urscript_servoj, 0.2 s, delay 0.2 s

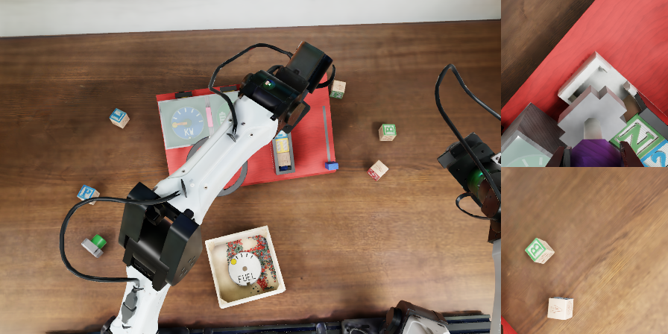R joints -22 63 62 -53 0 32, 270 -359 230, 56 -22 -80, -69 -66 -30, 88. L joints -40 124 118 -57 -20 8, 445 -37 172, 54 0 -84, -54 -76 -35, 24. Camera 34 36 895, 36 -2 -93, -4 -100 1
servoj([-0.3797, 1.0911, 1.0869, -0.9328, -0.0007, 0.5632]) # right
rq_move(29) # right
servoj([-0.6907, 2.1642, 2.0653, -0.9940, -0.3556, 0.1459]) # left
rq_move(194) # left

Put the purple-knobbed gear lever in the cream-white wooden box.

rq_move(28) # right
servoj([-0.7031, 2.1420, 2.0909, -0.9979, -0.3632, 0.1293]) # left
rq_move(255) # left
